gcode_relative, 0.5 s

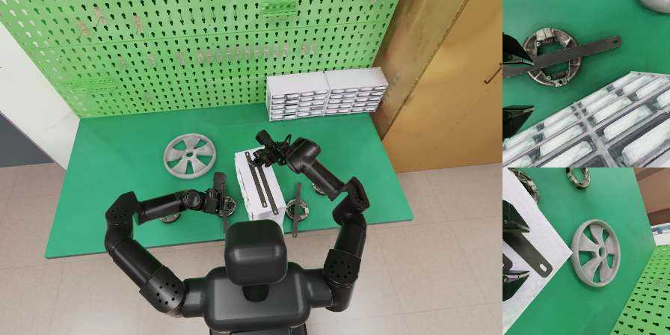R 614 -29 240, 34 66 -67, 86 -51 -7, 46. L 436 104 133, 31 -25 -92, -27 -95 16, 45. Camera -119 5 1371, 52 -2 -85, -6 -100 -2

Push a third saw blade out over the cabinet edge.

T1 G91 G1 X-12.5 Y-2.3 Z0.0 A0.0 B0.0 C0.0 S45.7
T2 G91 G1 X32.2 Y-5.5 Z42.5 A-2.8 B-5.9 C-7.4 S45.8
